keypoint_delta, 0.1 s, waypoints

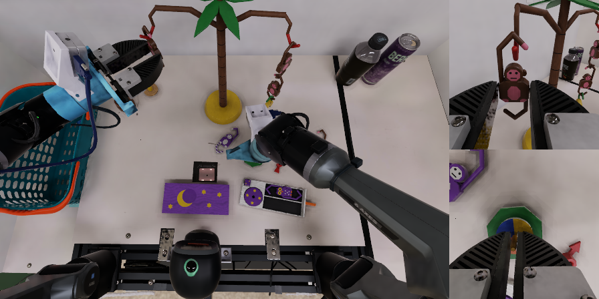R 81 544 145, -3 99 16, 98 0 18, 6. L -146 325 283, 77 7 64, 64 -1 -77, 30. Camera 583, -1 96 28, 100 1 0

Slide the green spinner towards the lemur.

R493500501507500502495500499 L500500500498502503504500496
